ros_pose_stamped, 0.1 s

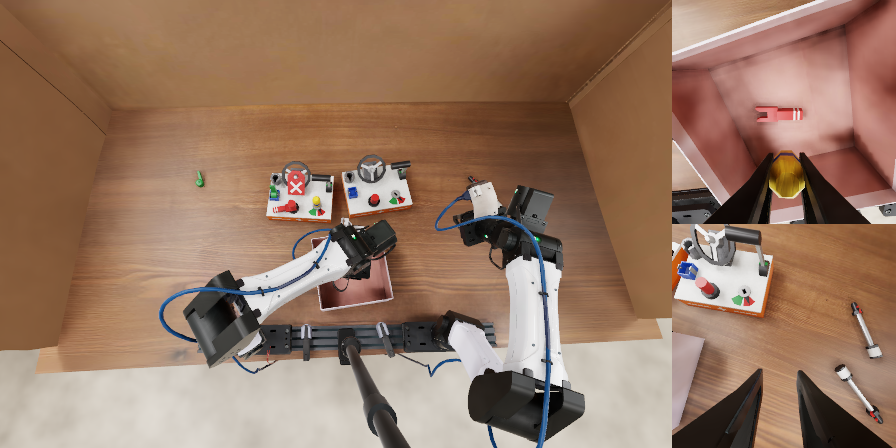R 274 -284 188, 54 16 -82, 29 -96 0, 30. L 171 -3 110, 6 -1 -100, -13 -99 1, 22. Camera 31 33 899, 31 -1 -95, -2 -100 0
right_pose: {position: {x: 0.2741, y: -0.2839, z: 0.1876}, orientation: {x: -0.944, y: -0.141, z: -0.295, w: 0.043}}
right_gripper: {position: 0.0300}
left_pose: {position: {x: 0.1712, y: -0.0035, z: 0.1098}, orientation: {x: 0.998, y: -0.065, z: 0.028, w: 0.004}}
left_gripper: {position: 0.0217}

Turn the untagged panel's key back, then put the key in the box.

right_pose: {position: {x: 0.2742, y: -0.2836, z: 0.1876}, orientation: {x: -0.944, y: -0.141, z: -0.295, w: 0.044}}
right_gripper: {position: 0.0304}
left_pose: {position: {x: 0.1496, y: 0.0057, z: 0.0828}, orientation: {x: 0.998, y: -0.061, z: 0.002, w: 0.001}}
left_gripper: {position: 0.0000}
